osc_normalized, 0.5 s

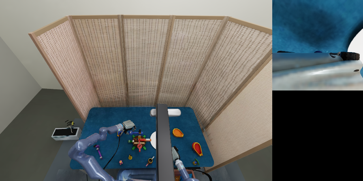R 337 -286 41, 33 -37 -87, 74 67 0, 21, tips -33 86 129, -31 129 131, -28 83 92, -42 84 79, -72 97 93. L 417 149 262, -40 -20 -90, 66 -74 -12, 36, tips 18 78 125, 15 136 127, 15 85 84, 29 85 71, 58 99 87. Camera -56 73 1302, 70 4 -72, 5 -100 0

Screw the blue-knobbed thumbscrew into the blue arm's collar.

[0.000, 0.000, 0.000, 0.000, 0.000, 0.000, 1.00, 0.002, 0.006, -0.004, 0.000, 0.000, 0.000, 0.000, 0.000, 0.000, 0.000, 0.000, 0.000, 0.000, 0.000, 0.000, 0.002, -0.001, -0.063, 0.000, 0.000, 0.000, 1.00, 0.000, 0.000, 0.000, 0.000, 0.000, 0.000, 0.000, 0.000, 0.000, 0.000, 0.000, 0.000, 0.000, 0.000, 0.000]
